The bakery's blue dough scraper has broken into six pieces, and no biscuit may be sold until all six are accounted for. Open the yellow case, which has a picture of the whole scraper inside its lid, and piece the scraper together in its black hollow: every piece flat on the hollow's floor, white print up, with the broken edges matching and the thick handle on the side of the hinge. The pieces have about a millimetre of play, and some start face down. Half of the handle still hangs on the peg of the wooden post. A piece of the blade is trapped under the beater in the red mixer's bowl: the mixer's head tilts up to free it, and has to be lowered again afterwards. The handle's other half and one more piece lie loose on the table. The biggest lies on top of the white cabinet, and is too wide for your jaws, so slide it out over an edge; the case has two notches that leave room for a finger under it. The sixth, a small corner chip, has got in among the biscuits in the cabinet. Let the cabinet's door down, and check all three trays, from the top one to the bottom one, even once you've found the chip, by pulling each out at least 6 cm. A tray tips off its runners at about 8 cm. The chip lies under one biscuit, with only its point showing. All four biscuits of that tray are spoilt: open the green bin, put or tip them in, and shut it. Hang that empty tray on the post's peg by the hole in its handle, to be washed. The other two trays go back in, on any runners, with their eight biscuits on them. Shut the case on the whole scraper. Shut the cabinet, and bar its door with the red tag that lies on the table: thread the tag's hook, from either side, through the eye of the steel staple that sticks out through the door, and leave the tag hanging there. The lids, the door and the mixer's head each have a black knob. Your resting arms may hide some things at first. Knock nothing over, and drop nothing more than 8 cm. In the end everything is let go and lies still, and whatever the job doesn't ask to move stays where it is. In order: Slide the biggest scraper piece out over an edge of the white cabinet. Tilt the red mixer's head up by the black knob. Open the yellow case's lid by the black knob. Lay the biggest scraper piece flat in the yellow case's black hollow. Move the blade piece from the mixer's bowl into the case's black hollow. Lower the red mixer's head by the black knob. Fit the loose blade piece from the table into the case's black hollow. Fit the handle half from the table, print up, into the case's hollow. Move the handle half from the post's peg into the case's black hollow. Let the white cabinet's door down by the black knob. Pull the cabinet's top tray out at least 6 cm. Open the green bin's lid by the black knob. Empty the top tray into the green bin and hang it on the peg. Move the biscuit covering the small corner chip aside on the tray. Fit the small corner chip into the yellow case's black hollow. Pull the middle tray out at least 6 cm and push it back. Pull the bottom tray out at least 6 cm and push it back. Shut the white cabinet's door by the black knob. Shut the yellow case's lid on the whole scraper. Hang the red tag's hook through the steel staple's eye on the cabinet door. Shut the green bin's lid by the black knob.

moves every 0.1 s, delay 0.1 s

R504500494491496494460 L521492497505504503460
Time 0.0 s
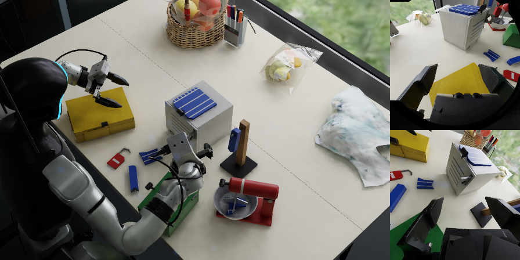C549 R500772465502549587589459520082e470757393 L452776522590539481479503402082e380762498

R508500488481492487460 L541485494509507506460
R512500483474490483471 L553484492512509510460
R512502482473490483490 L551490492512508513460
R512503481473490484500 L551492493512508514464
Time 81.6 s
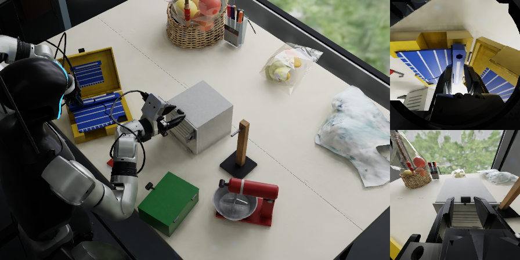C549 R493765496576518563564499423038e457770424 L418786522522594525467484593020e373717504

R503501500 L504501501
R503501499 L504500501
R502501499 L502500500
R502502499500500500470
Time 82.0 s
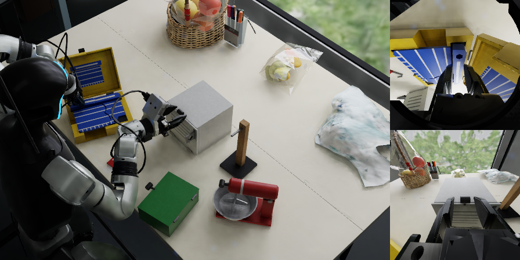C549 R494765496576518562564499423038e457770424 L419786522522594525467483593020e374717505

R502501499500500500470
R501501499500500500483 L501502500496499495490
R500502500500500501491 L501503500491499491490
R492502493500500501491 L501502501492500491490
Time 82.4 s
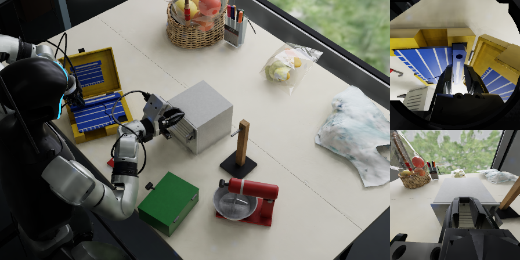C549 R494765496576517562563499423018e457770423 L419787522526594521466489593020e373717504

R484502486500500501491 L500501502495501494490
R474506479 L500501501498501497490
R470510475
R468516474497500502490
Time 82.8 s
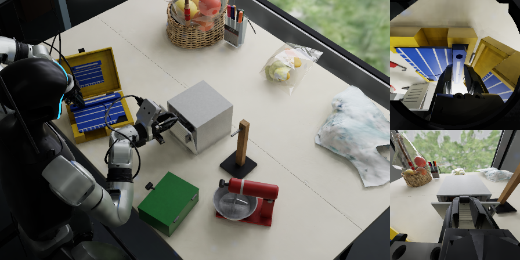C549 R487766490576517563564500423018e454773418 L419788522531594516466495594020e372718504

R468521475495500505490
R471527477492500508490
R473531479491499510490
R476536482488499513490
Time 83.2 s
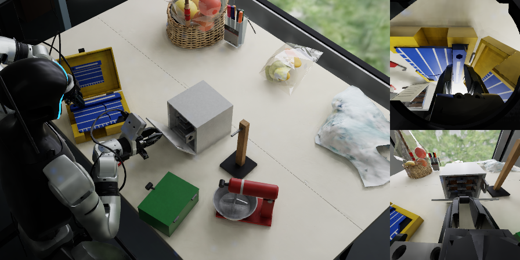C549 R477774482574527561563500423018e447775411 L419788522531594516466495594020e372718504

R478540483485499516490
R483540487484499517490
R487539490484499517490
R491534494486499516490
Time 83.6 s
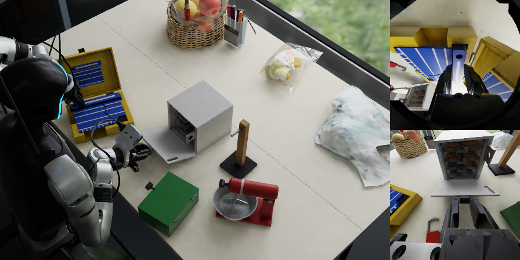C549 R471787477567550555564500423018e443776409 L419788522531594516466495594020e372718504

R494532496487499515490e491501509
R496521498492499510490e493501507
R497511499496500505490
R497504499
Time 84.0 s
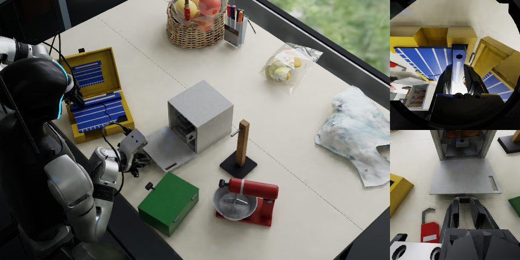C549 R470794476559564549564499423018e441777412 L419788522531594516466495594020e372718504

R497502499
R497501500
R497501500
R497501500
R497501500
R498501500
R498501500
R499501499
hold
R499501499499500500519 L500500500500500500514
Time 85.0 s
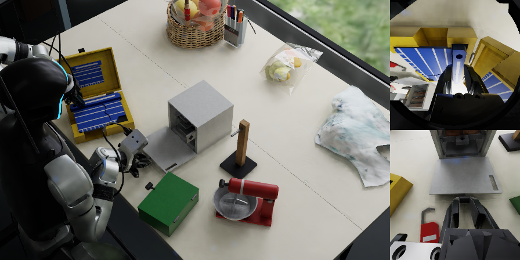C549 R470795476559564549564500423018e440777412 L419788522531594516466495594020e372718504

R500501499499500500519 L500500500500500500509
R500500501500499500513 L501499500500500500505
hold
R500491496499495500500
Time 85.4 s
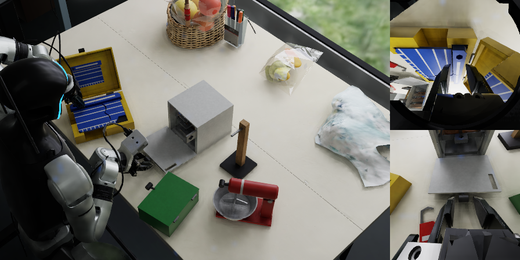C549 R470795476559565548563500422035e441777412 L418788522530594516466495594029e372718504

R501484490498491500500 L502499501
R515479490497482500500 L502499501
R528481493495476500500 L502499501
R522488497496482500500
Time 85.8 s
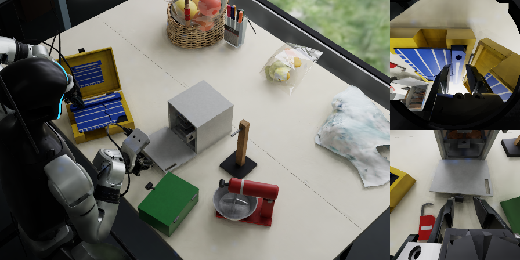C549 R474789473550567555576496436035e445776411 L418788522530594516466495594029e372718504

R508496498499492502500
hold
R502500499
R503499499
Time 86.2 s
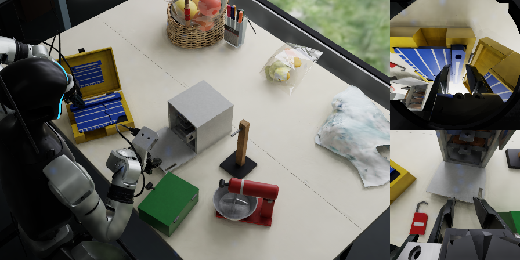C549 R475789473544568558581497442035e452774411 L419788522531594517466495594029e372718504

R503499499
R503499500
R501499500
hold
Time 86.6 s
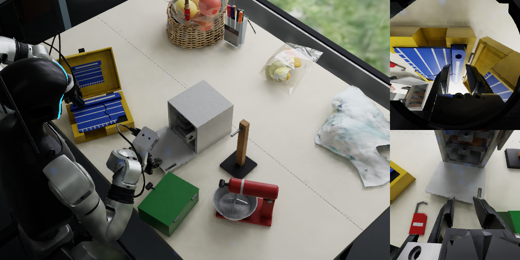C549 R476789473545568558581497441035e452774411 L419788522531594517466495594029e372718503

hold
R507489512508504494511 L500493500
R514479523515508487511 L501486499
R520470530521512481506 L500477498
R520467532523513480500 L499473497
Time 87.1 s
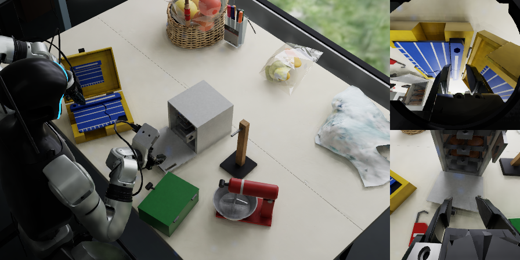C549 R480783479556555563576497435046e452774412 L420783523532593518466494594029e371717503

R521468531522513480500 L498482497
R521468532522512480500 L497494497
R522478529517509484500 L498500497
R523488527511506489500 L499500498
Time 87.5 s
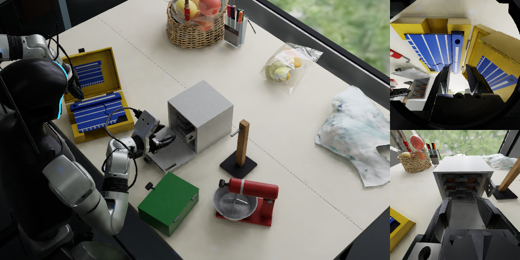C549 R488774490574524563565499424046e452774416 L419778523531593517466494594029e369717502

R516495516505503494500
R507498507502502498500
R502498500
R501497500
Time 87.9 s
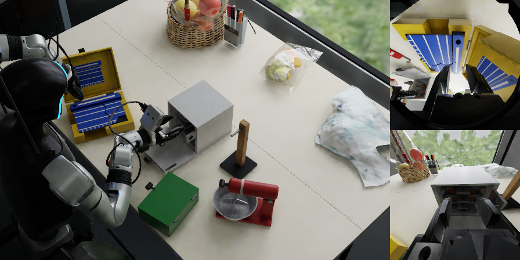C549 R491773494576519562563499423046e453773420 L419778522531594517466495594029e369717501

R501496501
R501497501
R501497500
R500498500
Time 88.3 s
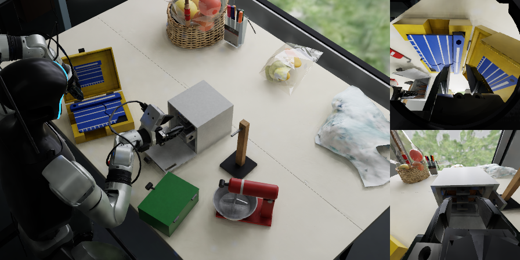C549 R492773494577519562563499422046e452773420 L419778522531594516466495594029e369717501

hold
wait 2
R506500506
R512502511
R517505514500500500500
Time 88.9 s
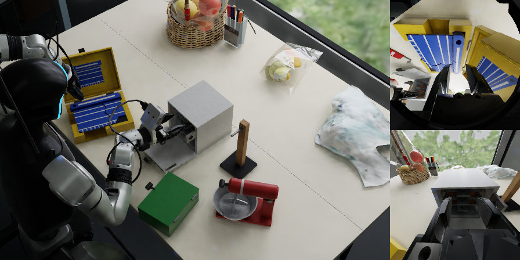C549 R493772496576517562563499422046e453772422 L419778522531594516466495594029e369717501

R517508513
R512506508
R507505503
R503503501
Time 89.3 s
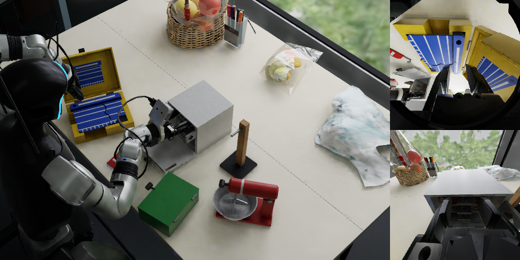C549 R497774499577518562563499422046e455771425 L419778522531594516466495594029e369717501

R502501501
hold
hold
R501500500500499500472
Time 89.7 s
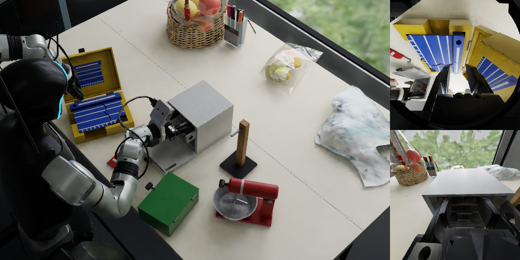C549 R498774499577518562563499422046e455771425 L419778522531594516466495594029e369717501

R500500500500499500472
R492500493500500500484
R483501485500500500490
R476501480500500500489
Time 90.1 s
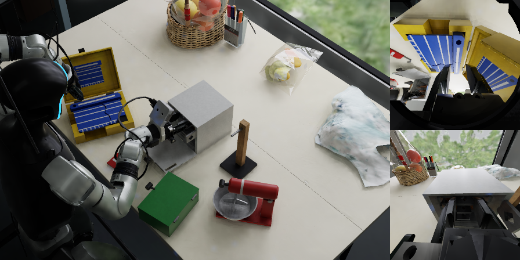C549 R496774497576517562563500422030e454772423 L419778522531594516466495594029e369717501

R474501480499499500489
R474501480
R473501479
R482500487
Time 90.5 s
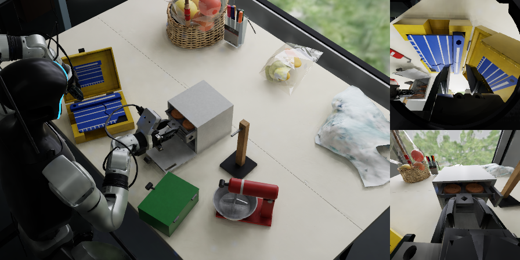C549 R487774490576518562563500422030e450774417 L419778522531594516466495594029e369717501

R490500494
R497500498
R498500498
R498501499
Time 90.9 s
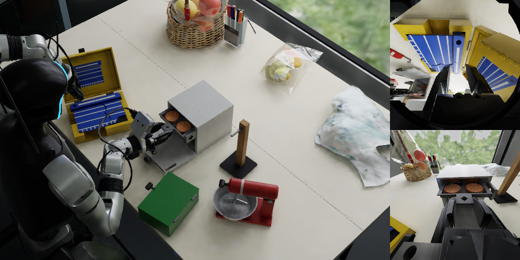C549 R485774489576518563564499423030e449775415 L419778522531594516466495594029e369717501

R498501499
hold
hold
hold
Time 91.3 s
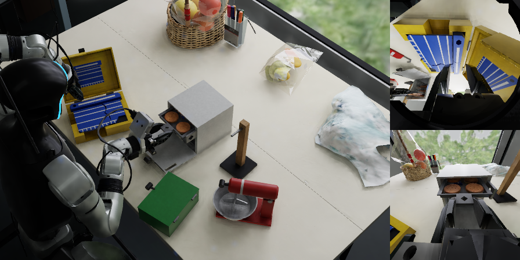C549 R485774488576518562564499423030e449775415 L419778522531594516466495594029e369717501

hold
hold
R500500500500500500517
R500500500500500500517
R500501500500500500512
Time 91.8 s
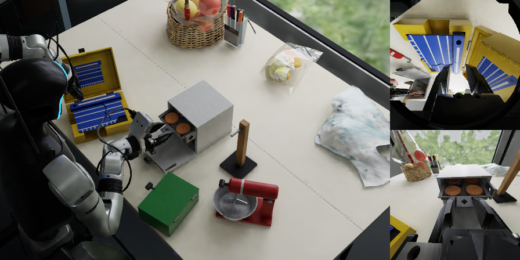C549 R485774488576518562564500423044e449775414 L419778522531594516466495594029e369717501

hold
R497491494496497500500
R493481489493493500500
R491486483486484499500
